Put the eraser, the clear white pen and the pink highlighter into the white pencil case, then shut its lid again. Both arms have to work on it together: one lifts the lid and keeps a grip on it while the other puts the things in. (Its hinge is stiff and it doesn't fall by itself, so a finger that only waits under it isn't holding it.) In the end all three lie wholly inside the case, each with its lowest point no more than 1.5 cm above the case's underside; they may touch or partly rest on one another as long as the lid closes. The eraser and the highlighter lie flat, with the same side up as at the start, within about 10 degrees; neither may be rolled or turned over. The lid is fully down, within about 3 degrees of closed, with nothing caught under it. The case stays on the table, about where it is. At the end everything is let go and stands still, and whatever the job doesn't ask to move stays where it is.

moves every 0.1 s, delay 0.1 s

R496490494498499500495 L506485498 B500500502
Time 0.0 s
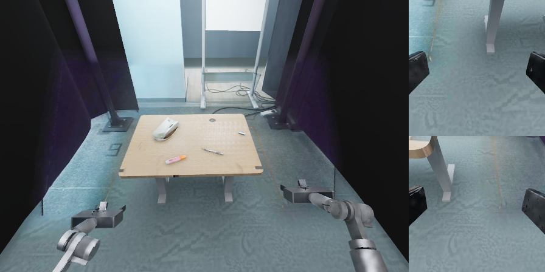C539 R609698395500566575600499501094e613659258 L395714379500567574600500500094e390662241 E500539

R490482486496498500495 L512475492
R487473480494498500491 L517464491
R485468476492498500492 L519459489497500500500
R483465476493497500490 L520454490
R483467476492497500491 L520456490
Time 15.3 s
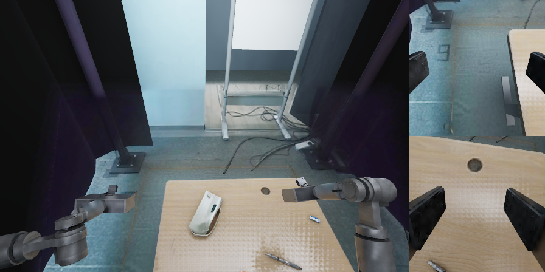C539 R590673371493584553599499514057e609655270 L418674370501570571600499500094e345630287 E500539

B517509500
B517509500
B518509500
B518509500
B518509500
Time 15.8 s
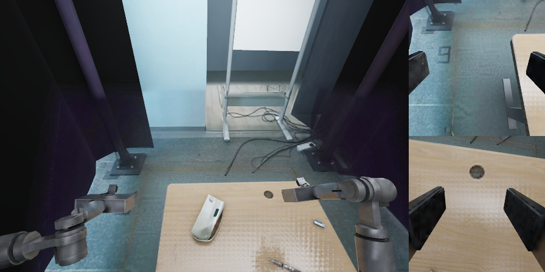C540 R593680371493584553599499515057e614661269 L421680367500570571600499501094e349636283 E500539

B517509500
B517509500
B512507500
B508505500
B504503500
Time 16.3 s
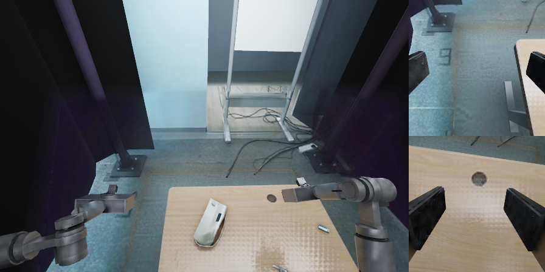C539 R590672368493584553599499515057e611653267 L418672366500570571600499501094e347629282 E500539

hold
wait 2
L506503501e504503499
L522514500500503501500e518515497
L544528498500507502500e535528493
L566538493500509502500e553538488
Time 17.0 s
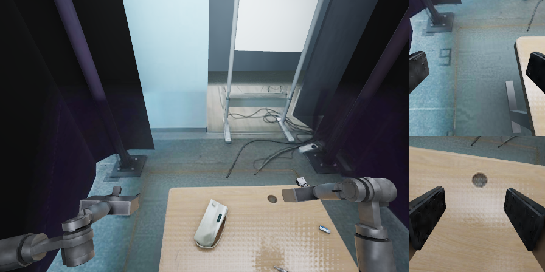C539 R591672368493584553599499515057e611653266 L426679366501571571600502496094e357635280 E500539

L582541488501511503500e567541483
L594540482500512503500e579539478
L600533477500513503500e583532475
L600525474501513504500e583523473
L596515473501512503500e580514473
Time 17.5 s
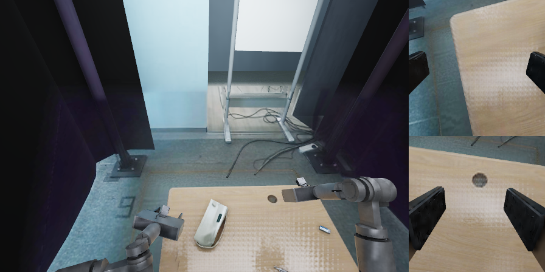C539 R591672368493584553599499515057e611653266 L475699357512570570596510473094e392652270 E500539

L582507475501510502500e567506476
L564502480501508502500e552501481
L538499487500505501500e531499488
L514498495e512499496
L502499500
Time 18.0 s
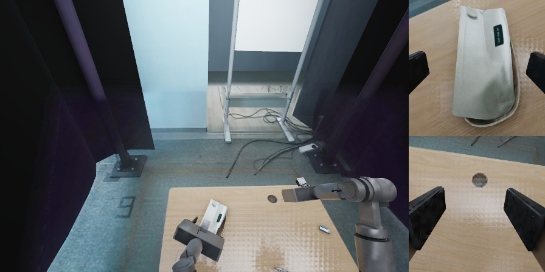C539 R591672368493584553599499515057e611653266 L505700348520570569591512461094e418655261 E500539

hold
hold
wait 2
L503504502501500502500
L505509504502499505500
L506510505503499505500e524498485
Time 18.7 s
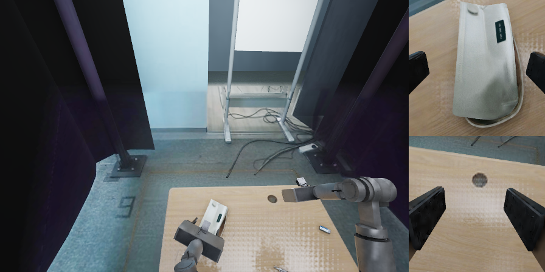C539 R591672368493584553599499515057e611653266 L504703349517570569591516462094e420655261 E500539

L506510505503499505500e526499479
L507512503502499505500
L507509504501499504500
L503510503e515498488
L500511501e511500483
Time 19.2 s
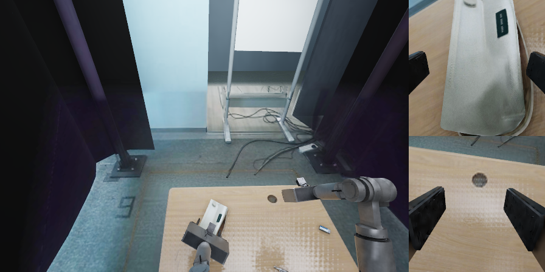C539 R591672368493584553599499515057e611653266 L506709352509568573590526465094e430654257 E500539

L500515498
L499510500
L495505503
L491505504e497502492
L494507503498500494500e493503489
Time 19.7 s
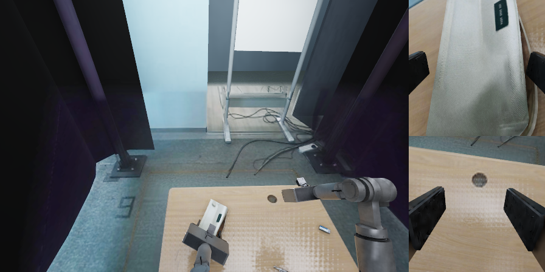C539 R591672368493584553599499515057e611653266 L505713353510568573590525464094e431654253 E500539

L498510500496500489500
L501506500497500492500
L500505498498500497500
L501502499499500499487
L500500500500500500487
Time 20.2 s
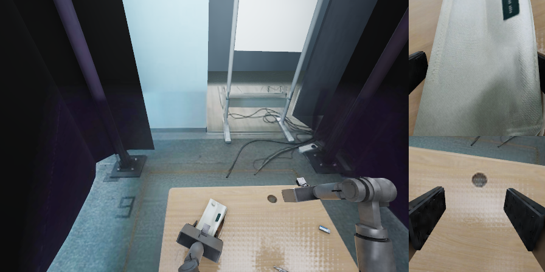C539 R591672368493584553599499515057e611653266 L504717353517569570592515463090e427656251 E500539

L500499500500500500494
L500499500500500500495
L500499500500500500495
L500499500500500500506
L500496500497500492500
L499492501494500485500
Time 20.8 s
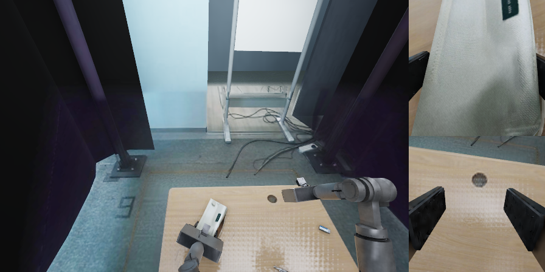C539 R591672368493584553599499515057e611653266 L506716353521570568593508463086e425656251 E500539

L498491501493500483500
L497492500493500483500
L497492501493500483500
L496495501493500484500
L495495501493500484500
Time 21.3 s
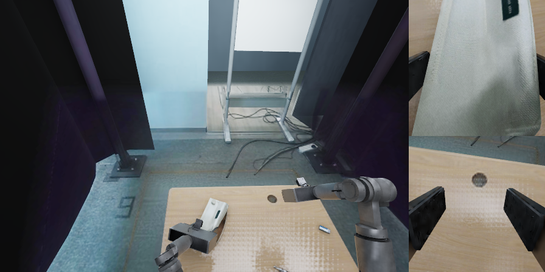C539 R591672368493584553599499515057e611653266 L504712353543568559590474464086e412658251 E500539

L495494502493500483500
L495496502493500483500
L495495502493500483500
L496495502495500487500
L496497502496500491500
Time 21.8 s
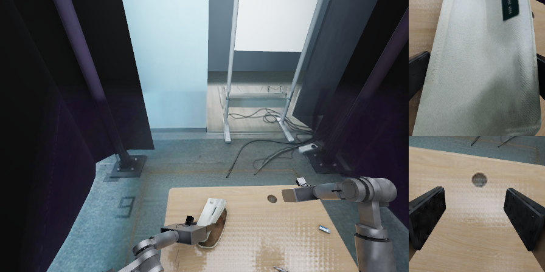C539 R591672368493584553599499515057e611653266 L501710353562559551578445469086e397657256 E500539

L497498501496500492500
L497497502497500492500
L497498501497500491500
L496498501496500491500
L496498501496500492500
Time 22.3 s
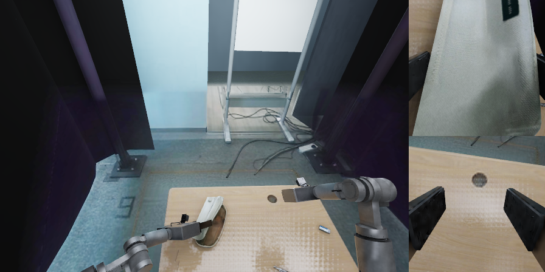C539 R591672368493584553599499515057e611653266 L501709354571552548568432473086e389656260 E500539

L496498502497500492500
L498499501499500496500
Le501500498
hold
hold
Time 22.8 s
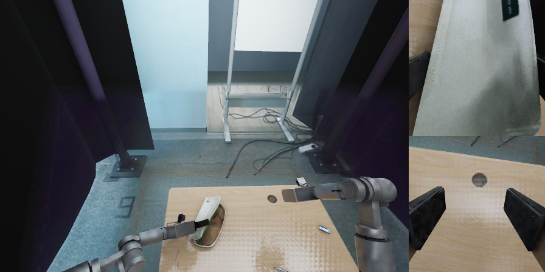C539 R591672368493584553599499515057e611653266 L499709355575548546563426475086e383653264 E500539

hold
hold
L501499500500500500514
L501499500500500500509
hold
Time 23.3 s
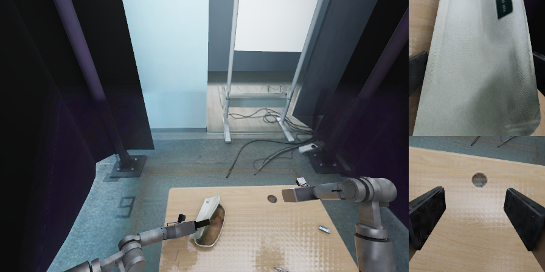C539 R591672368493584553599499515057e611653266 L499709355575548546563426475092e384654264 E500539

hold
hold
hold
L497499501502501507500
L495499502505501513500
L498496501507500515495
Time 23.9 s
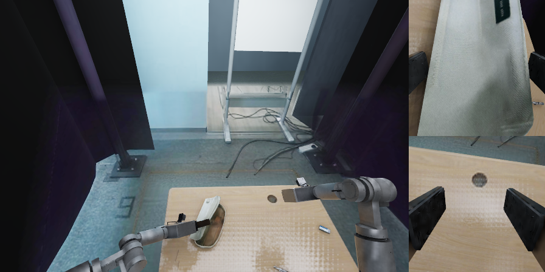C539 R591672368493584553599499515057e611653266 L498708355572551547567431473094e386654263 E500539

L500494500507500516495
L503492500506500516492
L503494498506500516493
L504494498507500516491e535503486
L506494498507500517493e537502487
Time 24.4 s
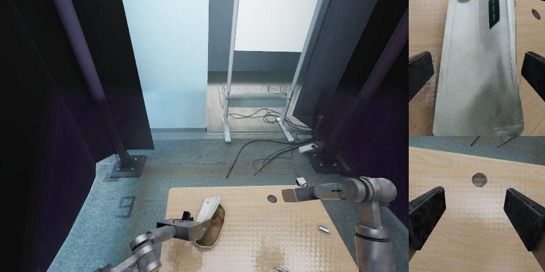C539 R591672368493584553599499515057e611653266 L498705355552565555586462465080e401657256 E500539

L506495497506499516489
L505496498507500516490
L505497498507500516488
L504498499507500516491
L504499499507500516488
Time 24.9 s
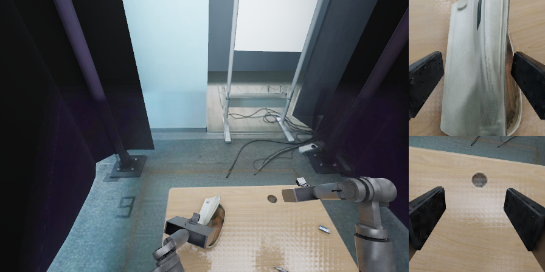C539 R591672368493584553599499515057e611653266 L501704354530570564593495463062e417657252 E500539

L505499498507500516490
L505500498507500516488
L505501498507500516490
L504499499504500508462e518495496
L502499500501500502464e509498495
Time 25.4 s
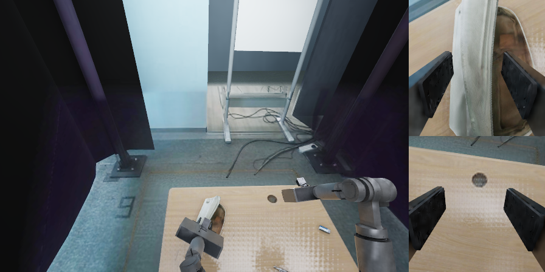C539 R591672368493584553599499515057e611653266 L503705353512569572590522463036e428655252 E500539

L500500500500499500483
L500499501500500500494
hold
hold
hold
L496497501497500493506
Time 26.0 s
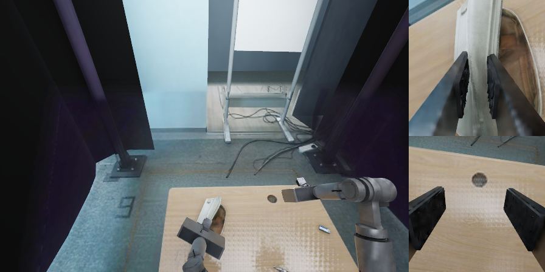C539 R591672368493584553599499515057e611653266 L503705353511568572590524464013e428655251 E500539

L493494503494500486500
L490495504493499484500
L490497503493500485500
L490497503494500485500
L490498504494500484500
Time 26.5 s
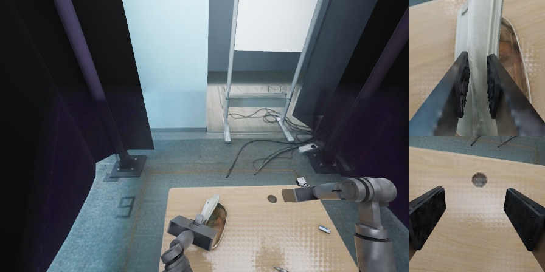C539 R591672368493584553599499515057e611653266 L500702354531570564593493463013e418657250 E500539

L491498504493500484500
L490499505494500485500
L494499503497500491500
L494500502497500492500
L494500503495500489500e475498509
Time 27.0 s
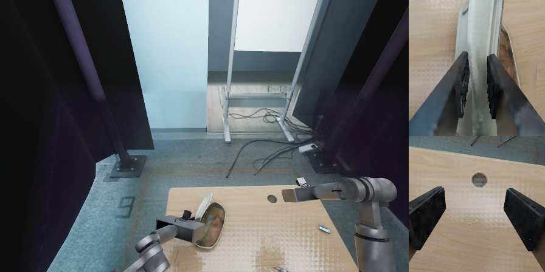C539 R591672368493584553599499515057e611653266 L496703356546567558589470464013e406658252 E500539

L494499503496500491500
L493501502496500492500
L494500503496500491500
L495500503497500491500
L496500502497500493500
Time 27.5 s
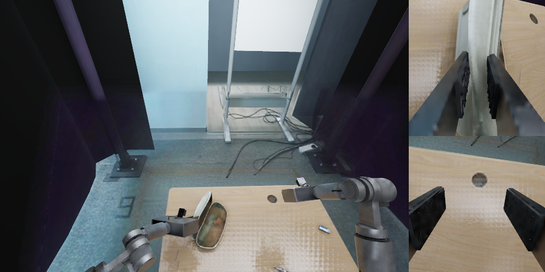C539 R591672368493584553599499515057e611653266 L494702357558562553581452467013e396657255 E500539

L496501502497500494500
L496500502498500494500
L496500502498500494500
L497501501498500495500
L497500502498500495500
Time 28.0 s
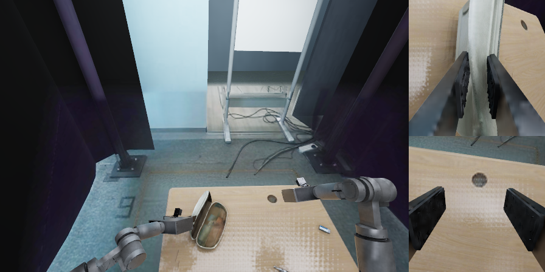C539 R591672368493584553599499515057e611653266 L492703357565557550575441470013e388656258 E500539

L497500502498500495500
L497500502498500495500
L497501501498500495500
L497501502498500495500
L498500502498500495500
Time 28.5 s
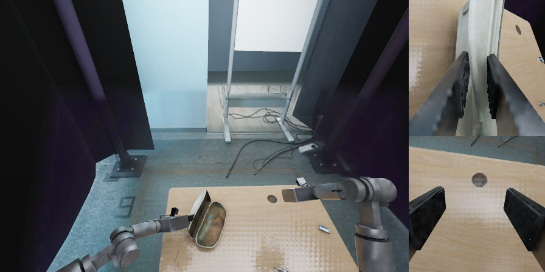C539 R591672368493584553599499515057e611653266 L490704359570553548569433473013e382654261 E500539

L497500501498500496500
L497501501498500496500
L498500501499500496500
hold
hold
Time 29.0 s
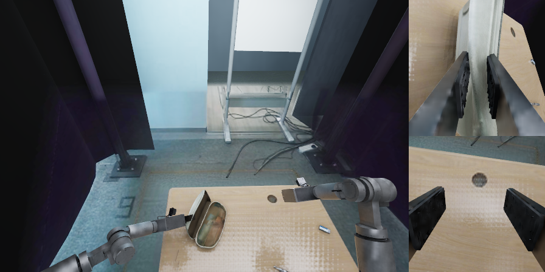C539 R591672368493584553599499515057e611653266 L489705359574549547564427475013e377652264 E500539

hold
hold
R499501499500501501500e499500499
R495507495498503502500e495501496
R490516489496506502500e490503493
R486523484494509502500e485504490
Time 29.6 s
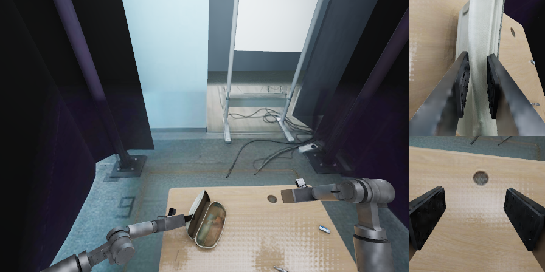C539 R589675366494585552600502509057e608654264 L489705359574549547564427475013e377652264 E500539

R481530479492511503500e480504487
R477534474492513504500e476505483
R473536468491515503500e472505479
R470537464490517502500e469504478
R466536459491518502500e467502475
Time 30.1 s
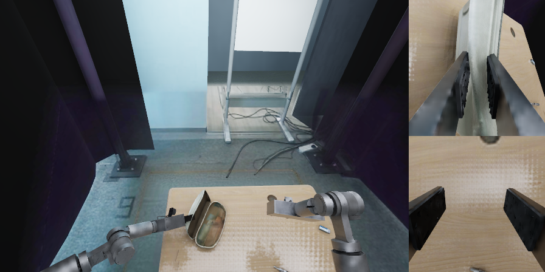C539 R578692353500592540599507485057e597656256 L489705359574549547564427475013e377652264 E500539

R465533456492519502500e466501473
R463532452492520500500e463499471
R464526452493520499500e463496472
R463521453494519499500e464494472
R463516453495519498500e464492472
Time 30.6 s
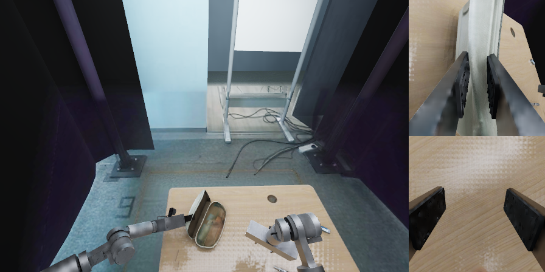C539 R560709329511597524585503448057e579656241 L489705359574549547564427475013e377652264 E500539

R464511454497519498500e464489471
R466505458499517498500e467488472
R468501461500516497500e470487474
R471497465501515497500e472486477
R472495469501513498500e474485479
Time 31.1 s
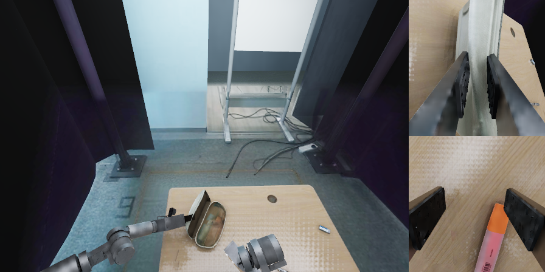C539 R541713304523596515560499420057e561650226 L489705359574549547564427475013e377652264 E500539

R476493474502512498500e477486482
R480492479502510498500e481487485
R484493483502508499500e485489488
R489494489502506499500e490492491
R494496494501503499500e494495495
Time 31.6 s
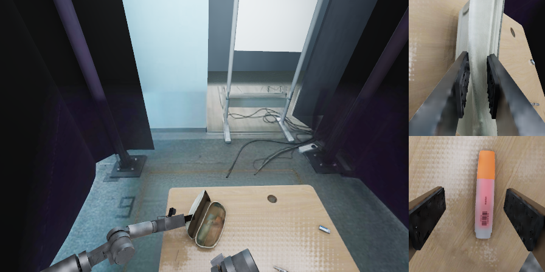C539 R532710294528595514545500411057e552645219 L489705359574549547564427475013e377652264 E500539

R498498498e498498498
hold
hold
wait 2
R502505499500500500491
R504511499500500500491
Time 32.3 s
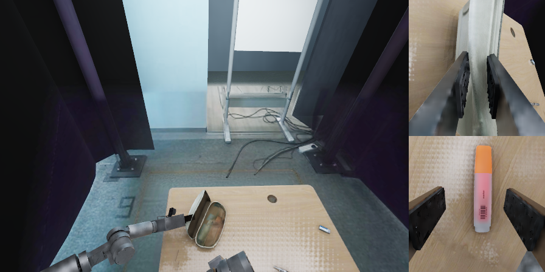C539 R531710293528595514544500410054e551644218 L489705359574549547564427475013e377652264 E500539

R506513498e522513509
R506512498e526516513
R507512500
R506512500500499500500
R506512499e520510508
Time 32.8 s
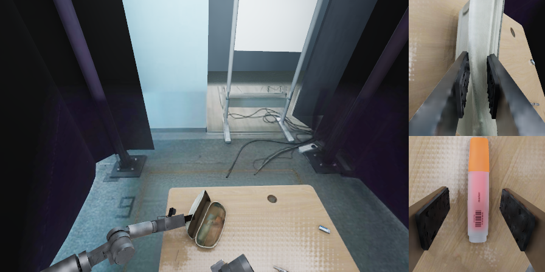C539 R533716292528595514544500410048e558649220 L489705359574549547564427475013e377652264 E500539

R504509499e521511512
R504508501500499500493
R501508500500499500493
R499504500500500500476
R500501500500500500477e506502506
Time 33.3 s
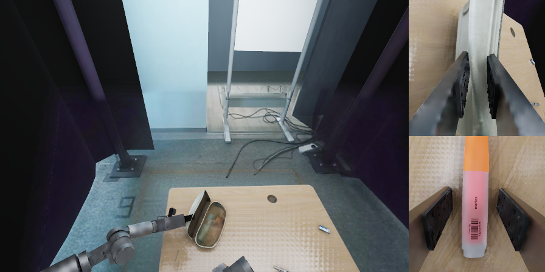C539 R534721291528595514545500411028e564652223 L489705359574549547564427475013e377652264 E500539

R500500500500500500492e506502505
R501500501500500500495
R500499501500500500495
R500499500500500500495
R500475500500500500505
R500450500
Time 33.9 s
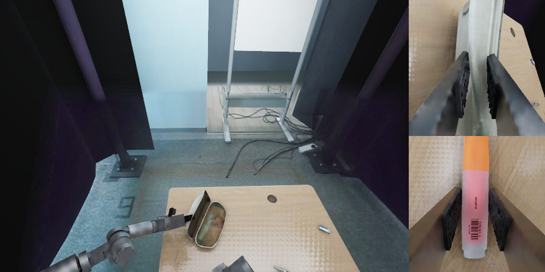C539 R535718291528595513544499410025e565652226 L489705359574549547564427475013e377652264 E500539

R500443500
R499442501e496500523
R499468501e502502520
R501492502
hold
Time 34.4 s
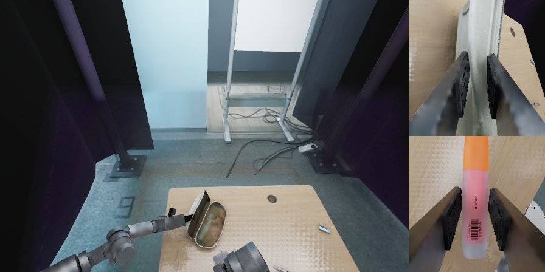C539 R534696292527595515545501411025e562652232 L489705359574548547564427475013e377652264 E500539

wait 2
R495503509501496501500e501500506
R482510534502487502500e504502524
R467518564504476504500e508502547
R457521583505469505500e511499563
R455518592506468505500e512493572
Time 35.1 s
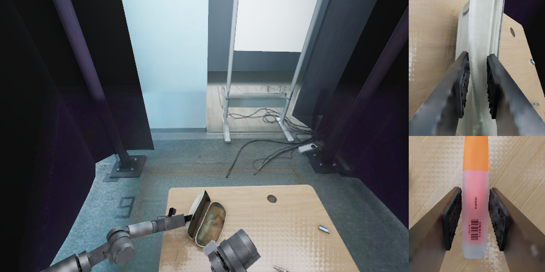C539 R520704315515595525571507430025e565651247 L489705359574548547564427475013e377652264 E500539

R459514593506471506500e512487573
R467507584505477506500e511483567
R477500569504484505500e509482553
R488496545503491503500e506487534
R496497516501497501500e502495512
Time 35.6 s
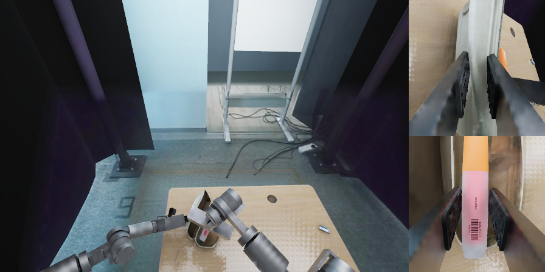C539 R504707354495593536591520463025e569646276 L489705359574548547564427475013e377652264 E500539

R500499503
hold
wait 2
R500505500
R501511500
R501513499
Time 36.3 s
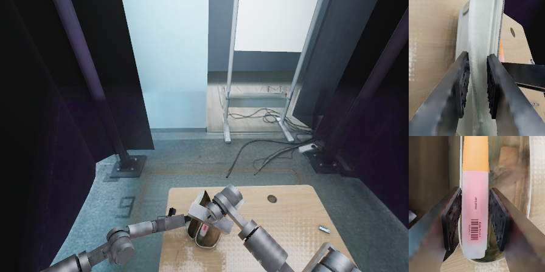C539 R505708355495593536591519463025e570645279 L489705359574548547564427475013e377652264 E500539

R502513499500499500500
R502513500e509501503
R501513500e509501504
R502508500
R501505501
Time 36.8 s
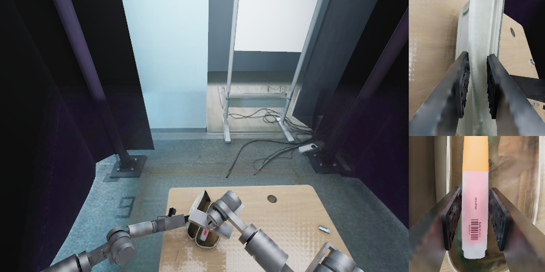C539 R505716353494593536592519465025e572646279 L489705359574548547564427475013e377652264 E500539

R499506501
R499503500500500501514
R500500500500500501510
hold
hold
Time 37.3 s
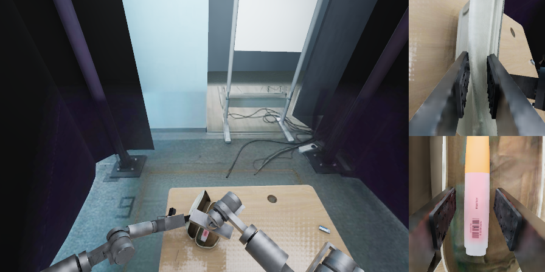C539 R505718354494593536591519465035e573646279 L489705359574548547564427475013e377652264 E500539

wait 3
R502484499
R504468498
R506455498500500500515e509496513
R507446498500500500515e509493517
R505466501
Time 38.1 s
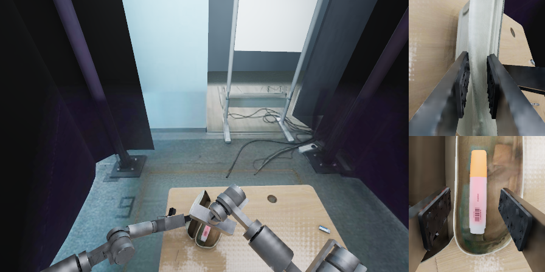C539 R507703353494593535592520465048e575645281 L489705359574548547564427475013e377652264 E500539

R501492500
hold
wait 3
R506501500501498499500
R512501500501496499500
R514501500500496500500
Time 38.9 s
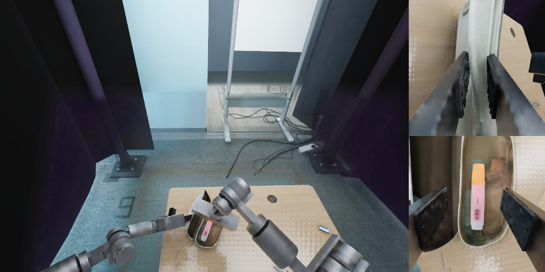C539 R510698353493593537592520467050e578645283 L489705359574548547564427475013e377652264 E500539

R514501500500496500500
R514501500501496499500
R514501500501496499500
R514501499500496500500
R514501499500496500500
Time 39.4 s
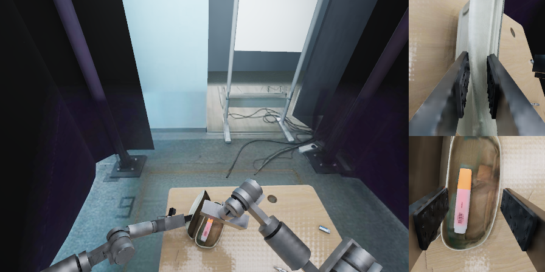C539 R517698353491593537595519475050e586647283 L489705359574548547564427475013e377652264 E500539

R515501500501496499500
R514501500501496499500
R514501500500496500500
R514501500500496500500
R515501500501496499500
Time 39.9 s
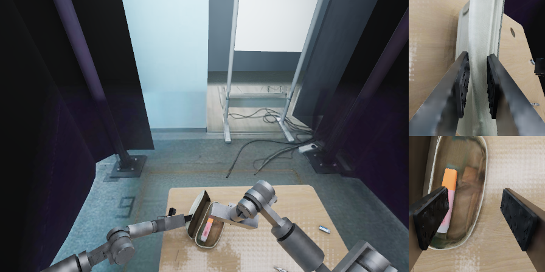C539 R524699353489592537597518482050e594648282 L489705359574548547564427475013e377652264 E500539

R514501500501496499500
R515501500500496499500
R515501499500496500500
R514501499501496500500
R514501500501496499500
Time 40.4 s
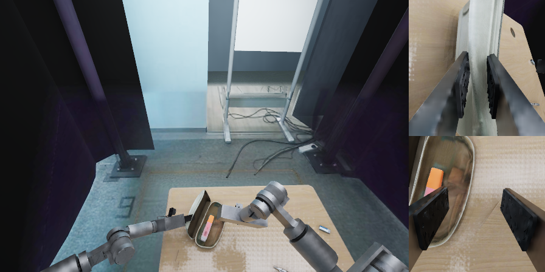C539 R532700353487592537598517490050e603649281 L489705359574548547564427475013e377652264 E500539

R514501500500496499500
R514501500500496500500
R514501500501496500500
R515500500501496499500
R514501499500496499500
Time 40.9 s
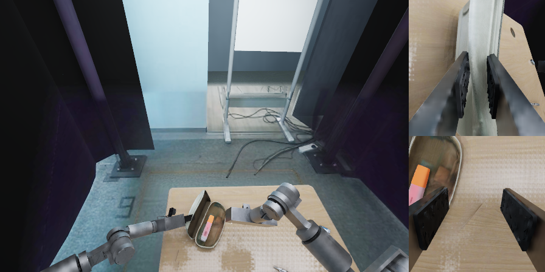C539 R540701353486592537599516498050e612649280 L489705359574548547564427475013e377652264 E500539

R514501500500496500500
R514501500501496500500
R515501500501496499500
R515501499500496499500
R514500500500496500500
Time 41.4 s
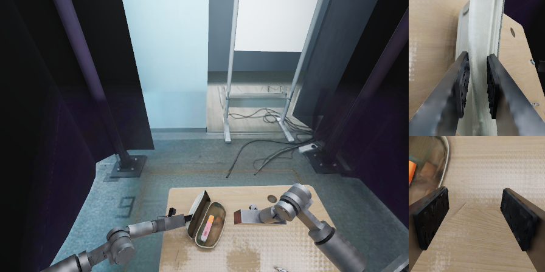C539 R547701352484592536599515506050e620648278 L489705359574548547564427475013e377652264 E500539

R514500500501496500500
R515501500501496499500
R514501500501496499500
R514501500501496500500
R515501499500496500500
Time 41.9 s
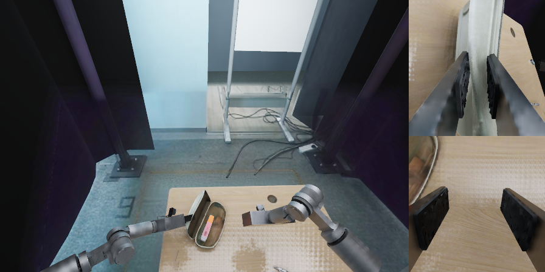C539 R554702353481591536598514515050e629647276 L489705359574548547564427475013e377652264 E500539

R515501499500496499500
R514500500501496499500
R514500500501496500500
R515501500500496500500
R515501499500496499500
